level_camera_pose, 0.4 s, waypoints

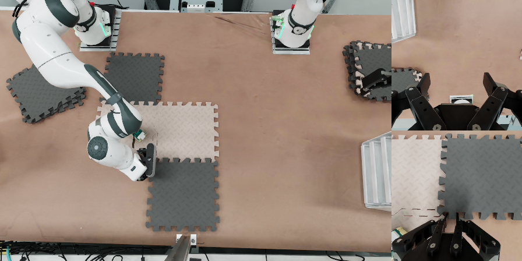R -209 1014 178, 26 97 0, -1 0 -100, 25. L 507 598 314, -1 100 3, -100 -1 6, 88. Camera 1041, -1 95 32, 100 1 0
R448754294526597500499500400025 L627650328499600503400499506088

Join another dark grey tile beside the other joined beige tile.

R447755295525597501500501400039
